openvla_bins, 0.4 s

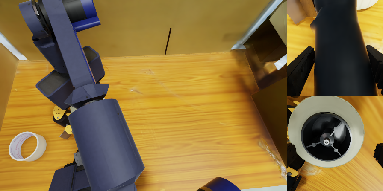R -173 0 510, -4 40 92, 65 -68 33, 81. L -171 174 510, -23 -35 91, 96 -25 14, 47. Camera 575, 4 -40 -92

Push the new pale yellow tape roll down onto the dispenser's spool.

120 142 143 128 128 128 254 128 128 128 128 128 128 6
